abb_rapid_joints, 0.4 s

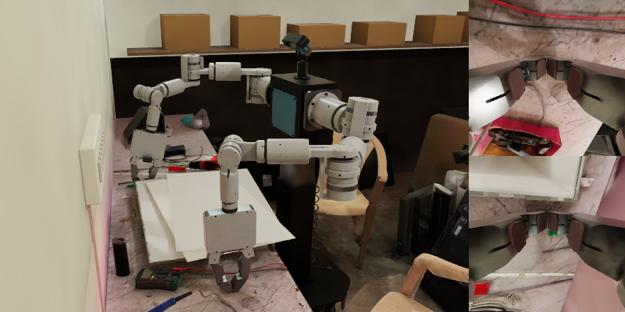R joints 1 69 -3 -55 84 78 -52, 670 -323 10, 23 -2 -97, 97 -9 23, 15. L joints -6 43 8 -76 -95 88 68, 553 562 4, -1 0 -100, -99 14 1, 15. Torso joints 169. Base. Camera 975 1635 876, -35 -87 -34, -93 37 0
T_ROB_R: MoveAbsJ [1.1,69.5,-3.4,-54.5,84.3,77.9,-51.8], vmax, fine, tool0;
T_ROB_R: g_MoveTo 15.3;
T_ROB_L: MoveAbsJ [-5.9,43.2,8.0,-75.7,-95.1,88.0,67.6], vmax, fine, tool0;
T_ROB_L: g_MoveTo 15.1;
Set_torso [169.2];
Set_base [0.0,0.0,0.0];

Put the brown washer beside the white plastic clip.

T_ROB_R: MoveAbsJ [0.6,71.4,-2.6,-49.6,84.2,78.0,-54.8], vmax, fine, tool0;
T_ROB_L: g_MoveTo 15.2;
